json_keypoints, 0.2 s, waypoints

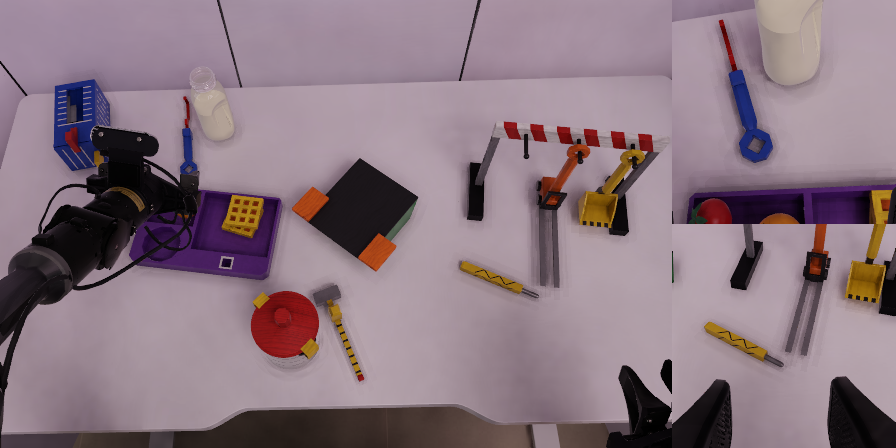R 109 -291 253, 86 8 -51, 8 -100 -2, 35. L 419 263 153, 75 -9 -66, -17 -98 -6, 80. Camera -6 7 850, 44 2 -90, -1 -100 -3
{"right": {"points": [5.8, -300.5, 313.7, 106.4, -263.3, 253.3, 111.1, -318.3, 252.4]}, "left": {"points": [329.7, 273.9, 232.2, 410.6, 213.7, 150.0, 428.0, 312.3, 156.1]}}

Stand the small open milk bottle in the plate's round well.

{"right": {"points": [-4.2, -298.6, 320.7, 95.4, -256.9, 261.5, 102.2, -312.5, 260.3]}, "left": {"points": [373.4, 268.7, 213.5, 459.1, 203.2, 140.7, 479.3, 301.6, 145.4]}}
